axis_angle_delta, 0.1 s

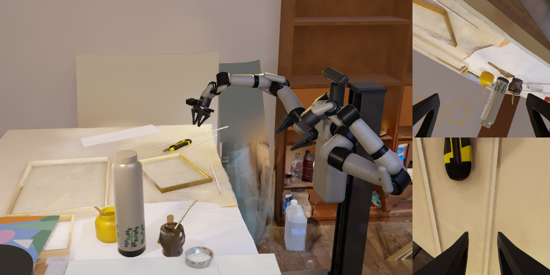R 556 -389 72, 38 20 -90, 61 -79 8, 29. L 318 257 214, 77 0 -64, -35 84 -41, 89. Base. Camera 829 1812 810, -13 -93 -34, -99 14 0

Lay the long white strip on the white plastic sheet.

right position: 0.7 -0.2 -0.4; rotation: 0.69 0.27 -0.67 3.4; gripper: 2.9
left gripper: 8.9
base: 0.0 0.0 0.0
